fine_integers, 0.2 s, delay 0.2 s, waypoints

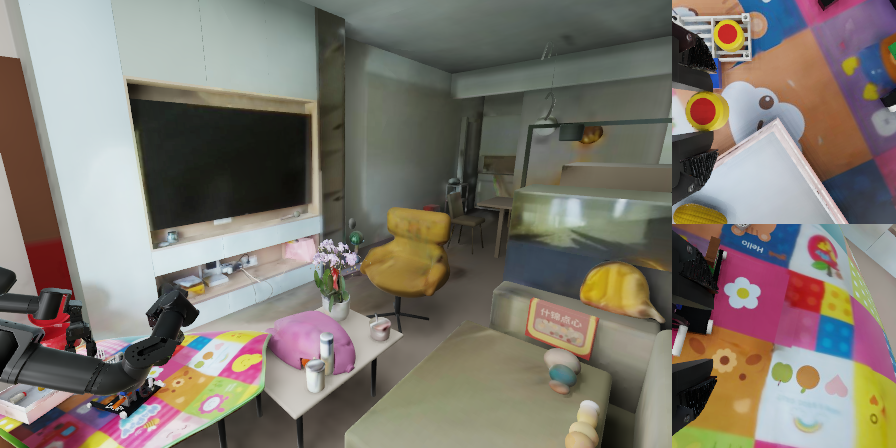R 515 -129 239, 35 38 -86, 27 -92 -29, 46. L 391 303 92, -9 -8 -99, -90 43 5, 35. Camera -243 -1218 1021, 89 39 -24, 41 -91 0
51455,-12856,23859,-27172,-3010,-5677,4573,39075,30288,9215,16123,-25590,258,3517

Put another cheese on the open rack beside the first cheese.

51548,-12929,23864,-27077,-3038,-5758,4704,45116,30241,7215,14417,-27196,90,0
